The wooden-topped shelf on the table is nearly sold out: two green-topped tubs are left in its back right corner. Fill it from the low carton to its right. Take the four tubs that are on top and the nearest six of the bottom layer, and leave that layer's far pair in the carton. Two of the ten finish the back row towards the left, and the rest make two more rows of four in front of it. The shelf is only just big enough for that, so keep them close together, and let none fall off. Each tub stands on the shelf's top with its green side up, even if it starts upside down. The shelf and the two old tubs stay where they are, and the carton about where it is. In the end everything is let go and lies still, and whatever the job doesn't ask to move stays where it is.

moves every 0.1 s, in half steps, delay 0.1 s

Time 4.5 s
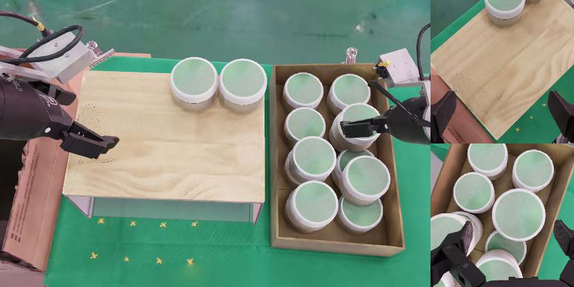C567 R577699348487589544595498532097e604606252 L461659330532589533570501429097e405579250

hold
hold
hold
hold
hold
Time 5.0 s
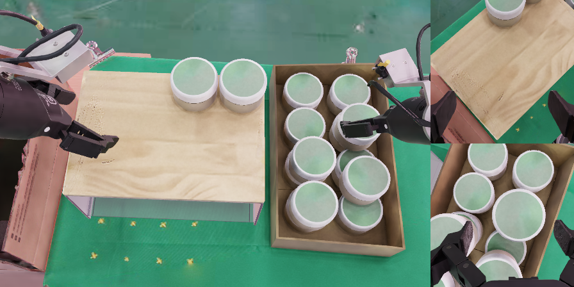C567 R577699348487589544595498532097e604606253 L460659330532589533570501429097e405579250

hold
R508526510500508500500
R513546517500516500500
R510546510500514500500
R504534511500510500500
R502530511500508500500
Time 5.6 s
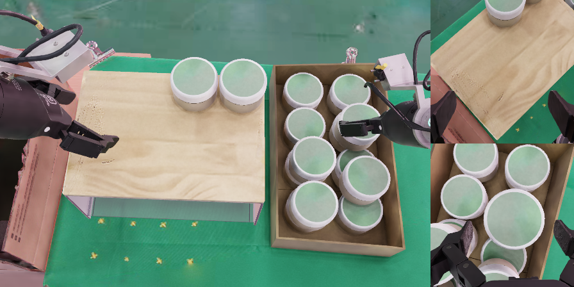C567 R579707351491589546597498524097e601609253 L460659330532589533570501429097e405579250

R499528506500506500500
R501524504500506500500
R501518504
R499514504
R498514502
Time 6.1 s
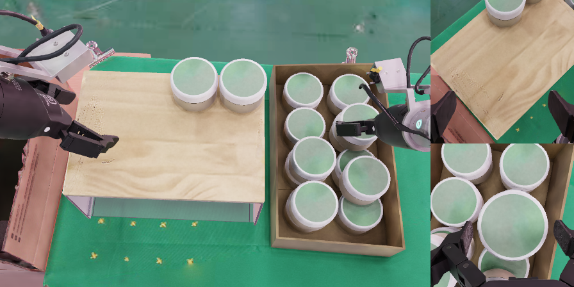C567 R580712353493588546598498519097e598612254 L460659330532589533570501429097e405579250

R498516502
R497516504
R497510504
R496504501
R496500499
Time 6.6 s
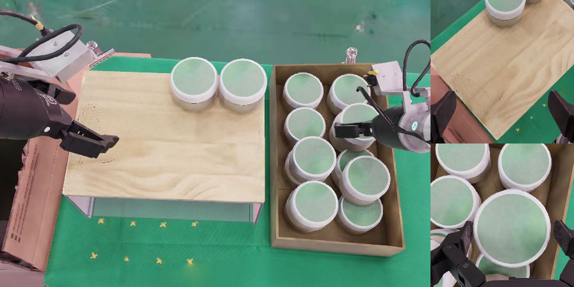C567 R580716353494589546598497519097e596613255 L460659330532589533570501429097e405579250

hold
hold
hold
hold
R500500500500500500474
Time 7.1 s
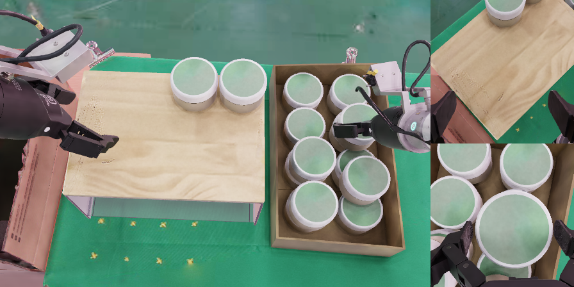C567 R579716353493589546598498519097e596613255 L460659330532589533570501429097e405579250

R500500500500500500474
R500500500500500500482
R500500500500500500488
R500500500500500500488
R500500500500500500488
R500474500
R500448500
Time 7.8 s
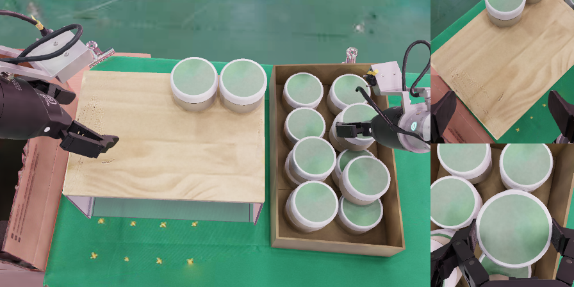C567 R579715353493589546598498519084e597613255 L460659330532589533570501429097e405579250

R494416501502494500490
R485404493502488500490
R468406477502486500490
R454408466502484500490
R444418456500484500490
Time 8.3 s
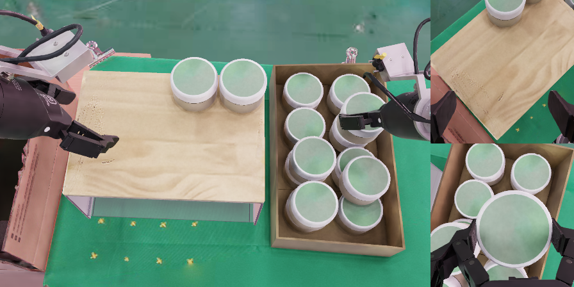C567 R574696349489589545596498527084e602605254 L460659330532589533570501429097e405579250

R441426451500486500490
R442438454502484498490
R450446457502486498490
R474468478502494500490
R490486498
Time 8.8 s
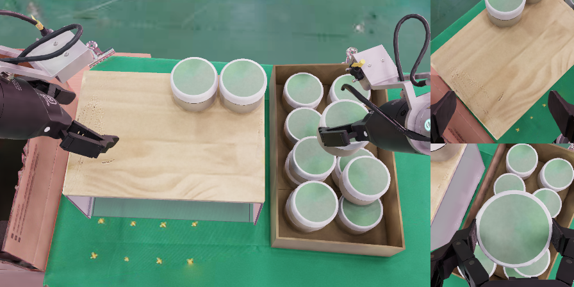C567 R560681337484589543592498539084e606599252 L460659330532589533570501429097e405579250

R503494505
R499494504
R499496504
R499496504
R499496504
R499496504
R500496502
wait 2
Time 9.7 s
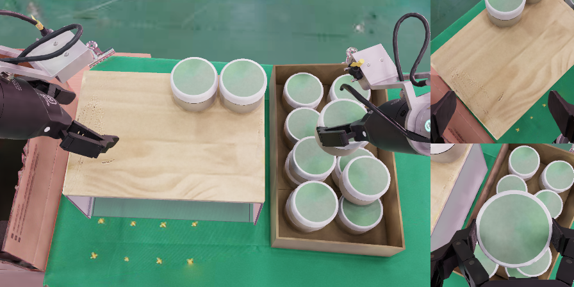C567 R560680336484589544592498539084e606598253 L460659330532589533570501429097e405579250

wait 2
R470500496500496500490
R441500490500490500490
R445502489498490500490
R449506488498492498490
R440506486498492498490e478484516
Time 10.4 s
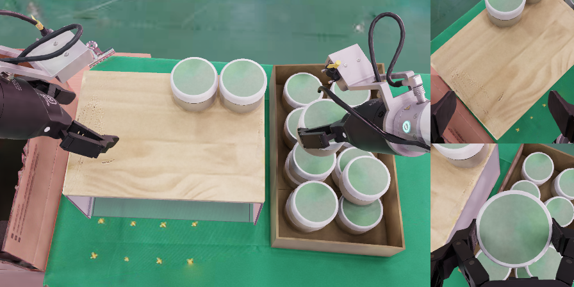C567 R551679336481588543590498543084e603598255 L460659330532589533570501429097e405579250

R428504483498488500490e476480518
R429502486500488500490
R429504486500488500490
R429506486500488500490
R431510488498490500490
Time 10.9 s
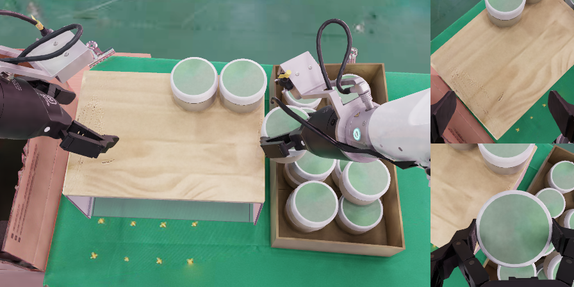C567 R534679333478588541586498550084e596596259 L460659330532589533570501429097e405579250

R436512491498490498490e464488517
R444512493500492498490e471486514
R470506496
R478512498
R478516500498496500490
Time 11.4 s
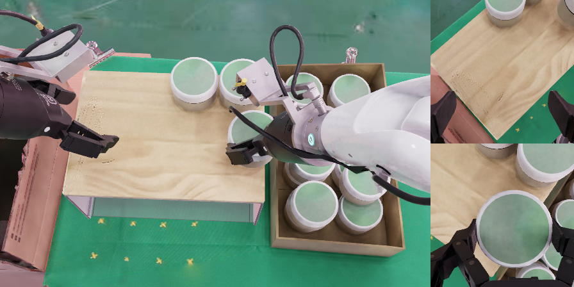C567 R522681332476588540583498555084e589595262 L460659330532589533570501429097e405579250

R472516498
R480516498
R484514497
R490514498
R492516500
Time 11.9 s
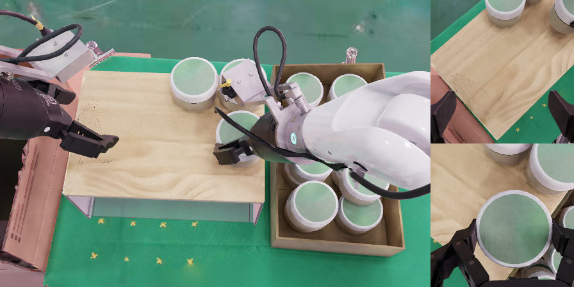C567 R516683333475588539582498557084e585595264 L460659330532589533570501429097e405579250

R491518502
R493518503e493496503
R494514499e498492502
R496508497
R498504500
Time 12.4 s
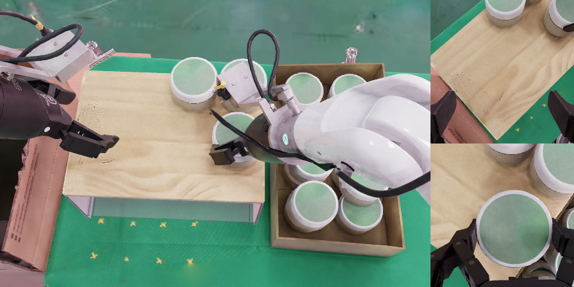C567 R515686333475589539582498557084e584595264 L460659330532589533570501429097e405579250

R498504498
R499504496
R499504496
R501504496
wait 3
R500500498500498500514
R500500498500500500514
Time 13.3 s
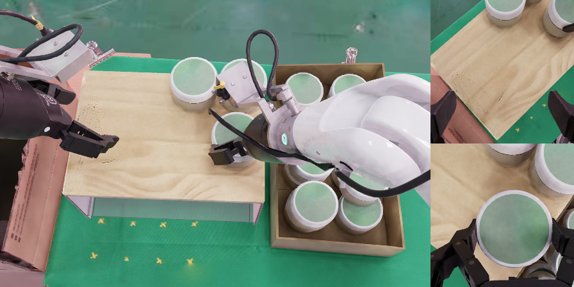C567 R515686333475589539582498557084e584595264 L460659330532589533570501429097e405579250

R500500500500500500512
R502500500
R507480495
R510460492 Le500484498
R533458488500504500500 L522510500500504498500e502490500
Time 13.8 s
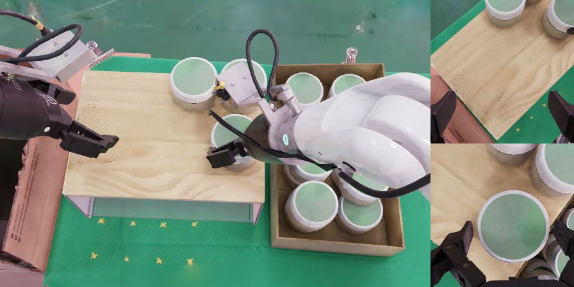C567 R515684333475589539582498557096e585594264 L460659329532589533570501429097e405579250

R557470483498506500500 L544514503503506496500
R551484488 L541516498502506498500
R551500492496504497500e533488488 L540520496500506498500
R559514490496504497500e538496483 L545522499501506496500
R574522488496506497500 L554526497503506496500
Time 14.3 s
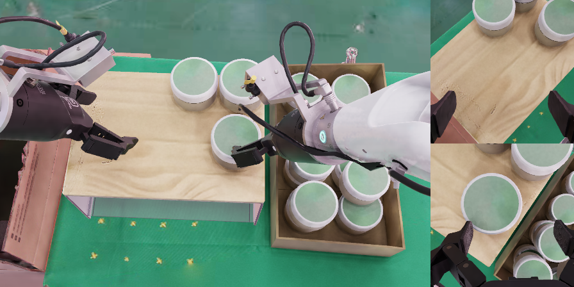C567 R527679330477589538584498554096e592590261 L469662330536587533568501426097e406579251

R544514493 L535518497
R543518490498504500500 L535518497500506498500
R555524489496504499500 L545522499500506498500
R572532488496506499500 L558526497503508496500
R544520493498506500500 L538518495502506498500
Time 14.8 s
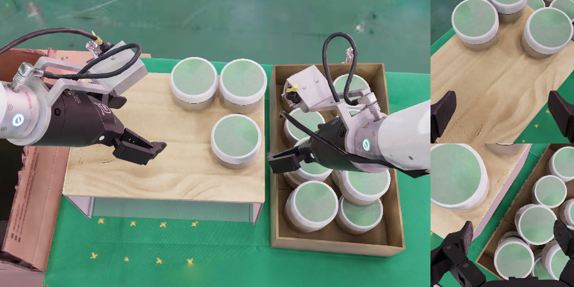C567 R541683328480590538586498551096e601591256 L480666331539585534565500424097e408583253

R544520493498504500500 L534520495500504498500
R555522491496504499500 L545522499501506496500
R572530488496508499500 L558528495501508496500
R542518492 L538520495
R542518492498504500500 L536518495502504498500
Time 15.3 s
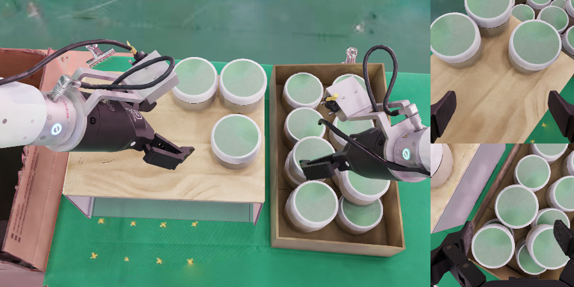C567 R555689326482591537588498547096e609594251 L490670331543584534561500421097e410587255

R555522493498504500500 L544522497502506498500
R571530490496508497500 L553526492502508498500
R542518492498506500500 L534518495
R538522493498504500500 L532518494500506498500
R551534492498506500500 L538520495
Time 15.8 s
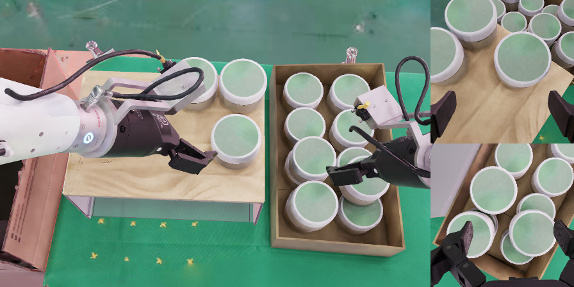C567 R567693325484592536590498544096e614596246 L499674331546582534558501419097e413590257

R555536491496506499500 L540522494500504498500
R534522495 L526514495e509516506
R519522496498504500500 L520514494500504498500
R515528495 L522514494
R520530494498504498500 L522514494
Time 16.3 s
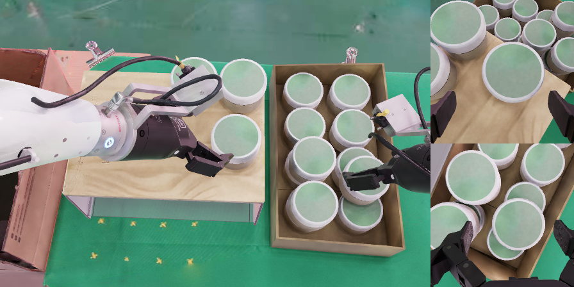C567 R576700324486593535591499541096e617599243 L506676331549580534556501417097e416593259

R517526495 L519510496500504500500
R513520497 L515510495
R509518496 L511510494
R507516497 L513510495
R505518497 L511512494500502500500
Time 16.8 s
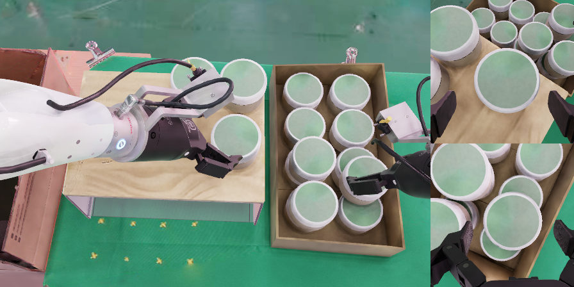C567 R579705323487593535592498539096e617601242 L509677331550580534555501417097e418594260

R505518497 L513510495
R505518497 L511510494
R503512496 L509508494
R502506498 L503508495
R500504498 L503506495
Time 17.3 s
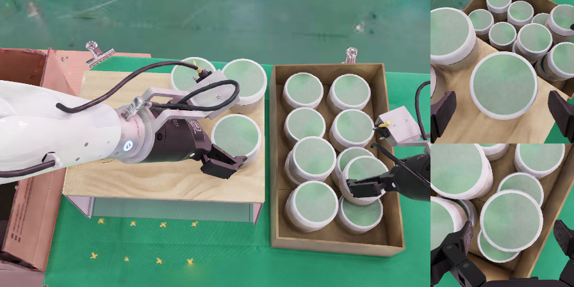C567 R579707323487593535592498539096e617603242 L511678332550580534555501416097e419595260

R500504498 L503506495
R498504498 L503506495
R498504498 L501506494
L501502496
hold
hold
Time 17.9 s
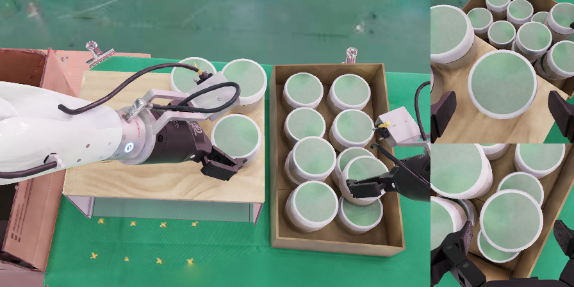C567 R579708323487593535592498539096e617603242 L511679331550580533555501416097e419595260

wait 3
R500512502 L507510506
R499522504 L513520509
R499524504 L513524509
R499518504 L509522508
R497512504 L507516507
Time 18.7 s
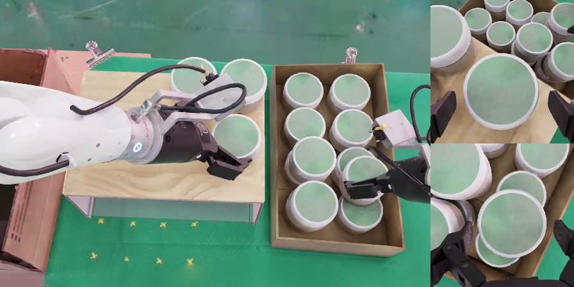C567 R579712324487593535592498539096e616605242 L514682332550580533554501416097e421597261

R497510504 L507514506
R497512504 L507514506
R500514502 L507514506
R500512502 L505516505
R500506502 L502512502
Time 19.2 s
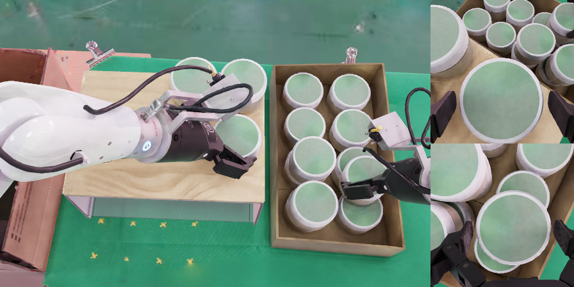C567 R579715324487593535592498539096e615606243 L516685334550580533554501416097e423598262

L500508502
L498504502
hold
hold
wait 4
R500500500500500500474 L500500500500500498473
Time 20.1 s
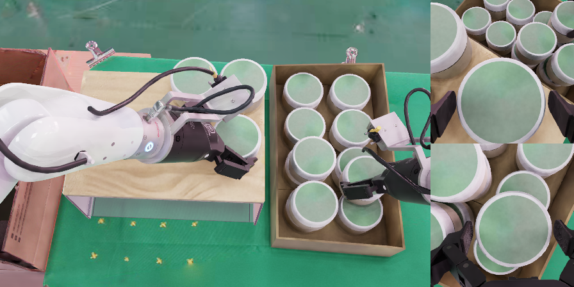C567 R579715325487593535592498539096e615607243 L516686334550580533554501416097e424599263

R500500500500500500474 L500500500500500498473
R500500500500500500482 L500500500500500500481
R500500500500500500488 L500498500500502500488
R500500500500500500488 L500498500500500500487
R500500500500500500488 L500500500500500500487
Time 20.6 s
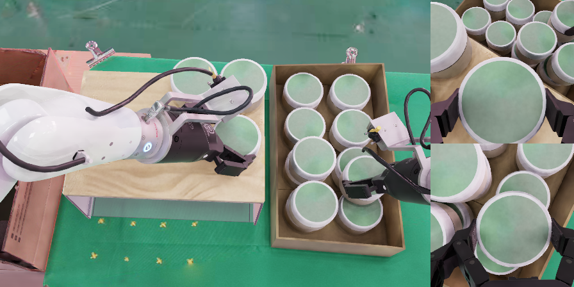C567 R579715325487593535592498539083e615606243 L516686334550580533554501416084e424599262

R500474500 L495486505
R500448500 L490474510
R491428504500498500490 L487464516500496498490
R483422503500496500490 L486460518500494498490
R480430500498494500490 L487466516
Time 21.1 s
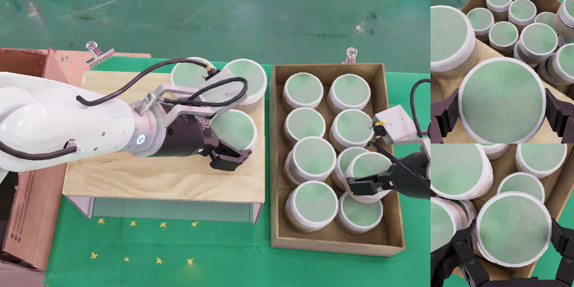C567 R579706323488594533591497540083e615602244 L513682335550580533555501416084e423597262

R468436496498494500490 L486462518502494498490
R457438491498494500490 L482460519502492498490
R449436488498492500490 L482458519
R468458496 L489472514
R465464493500494502490 L489472516500496498490
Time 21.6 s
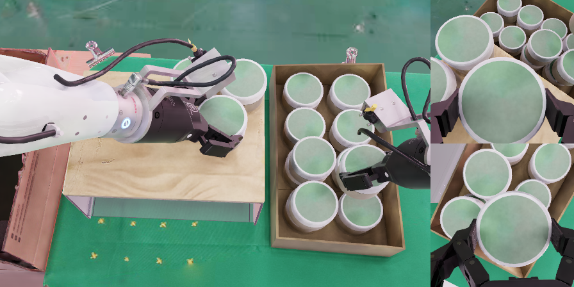C567 R570692321487594530589498545083e612593248 L509675338548580535558501419084e422592262

R458462487498494500490 L483472515500494500490
R449458490500494500490 L482468519502494498490
R458466494 L488474518
R471474492500496500490 L487480514500496498490
R473474494e491468506 L491482513
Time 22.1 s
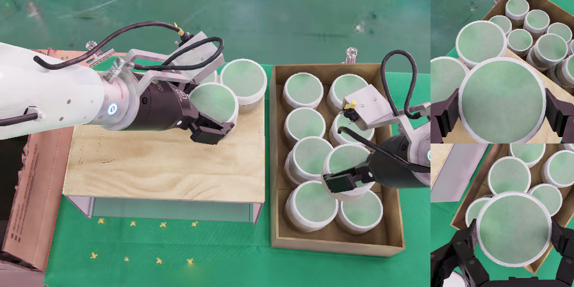C567 R562685318487595528587498549083e609589251 L505670341547580537561501421084e421590262

R476478497500496500490e493466505 L494482511
R480482498 L494486509
R484486499 L496486507500498500490
R486486499 L496486509
R486486497500498500490 L496488509
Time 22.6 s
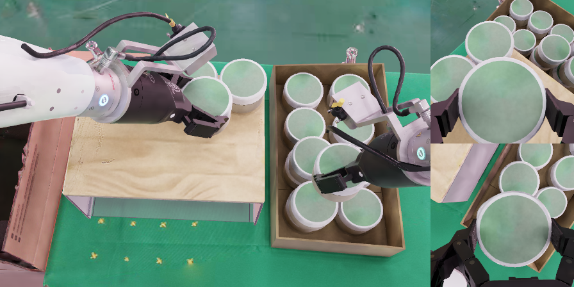C567 R557681316486595528586498550083e607584253 L503668343546580537562500422084e421588262

R484486497e493476503 L499490506502498498490
R486488497e496474501 L501488506
R491490502 L499490506
R495492503 L499492506
R495494503 L499494506
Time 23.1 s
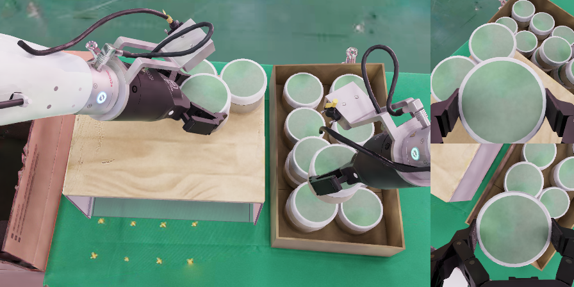C567 R555680315487595527586498551083e606580253 L502667343546580538563500422084e421588262

R497494504 L501494504
R497494504 L501494504
R497494504 L501494504
R498496502 L501494504
L501496504
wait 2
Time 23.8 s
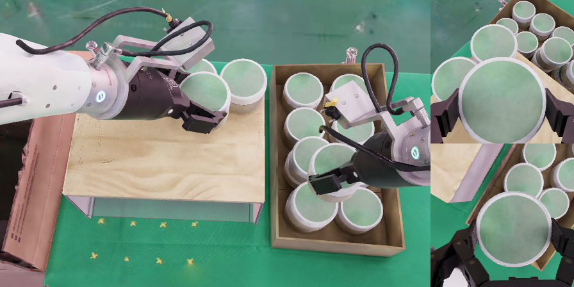C567 R555679316486595527586498551083e606580253 L502666344546580538563501422084e420587262

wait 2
R475500501500496502490 L476500518500496500490
R451500502502494502490 L450500533500492500490
R449502502502494502490 L449502528498492500490
R451504502502494500490 L450502527498492500490
R446504503502494500490 L447502532498490500490
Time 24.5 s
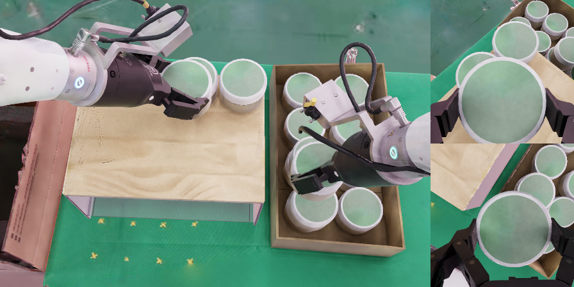C567 R547679316484595528584498554083e602580256 L494666350544580541566501425084e420587262

R436504501502492502490 L439502537498488500490
R461504500 L463500521498492500490
R461504500502496500490 L469502520498494500490
R450504504504494501490 L457506530500494500490
R436506501504490501490 L443510538500490500490
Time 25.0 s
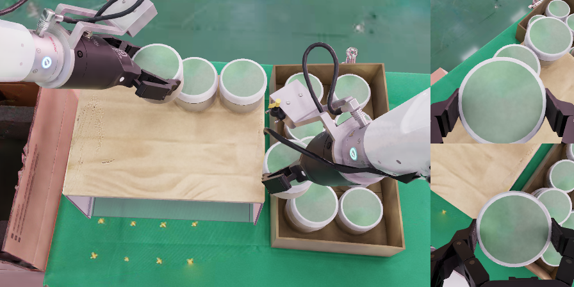C567 R534679317482594529582498557083e596580259 L481666358541580544572501431084e421587262

R463506501 L467508520498492498490
R463510503500496500490 L482530511498492498490
R458514508500496500490 L481550513498492500490
R452514505502494502490 L475556511498492502490
R468516506 L493548505498494502490
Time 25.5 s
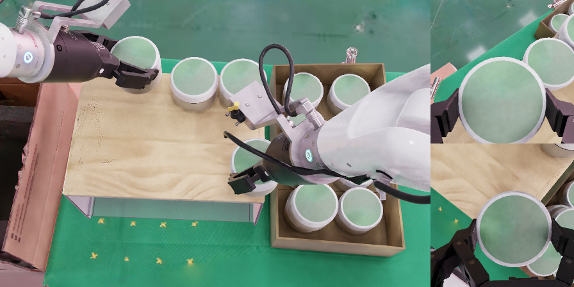C567 R521680318479593530579498562083e588581263 L471672365537580548578501437084e423590263

R480518508 L511542498
R482516507 L516538493498498500490
R485514505 L511532494
R489512502 L507524495
R493512503 L503522496
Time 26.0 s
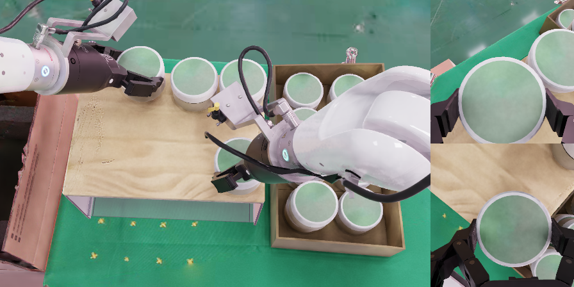C567 R516683320478593530578498562083e584583264 L473680365536580548579500439084e423594263

R497512504 L507520495
R497512505 L509520494
R497514505 L511518494
R497514504 L511518496
R500510502 L509514496
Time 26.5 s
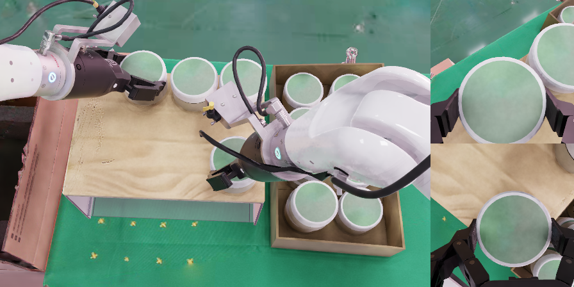C567 R514685321478593530578499562083e582585265 L474683366536580548580501440084e424596263

R500506500 L505508495
R500504500 L501506496
R502504498 L501506496
R502504498 L501506496
R502504498 L501506496
L501504496
L502502498
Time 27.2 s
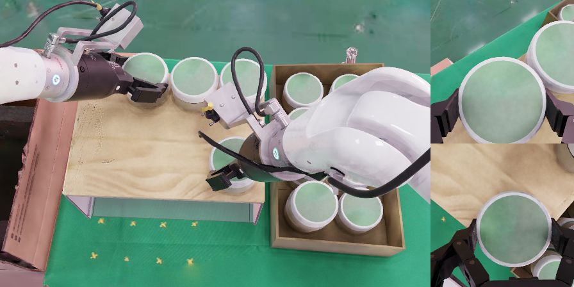C567 R514686322478593530578498562083e581585265 L474685365536580548580501439084e424597263

hold
hold
hold
hold
R500500500500498500515 L498500498500500500514
